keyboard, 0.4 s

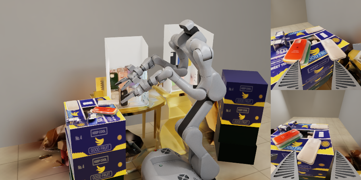R -135 698 1984, -76 53 -37, -44 1 90, 119. L -87 728 1788, -79 59 14, 18 0 98, 105. Base. Camera 815, 0 34 94, 100 0 0

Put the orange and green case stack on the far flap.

B 16 11 -0.3
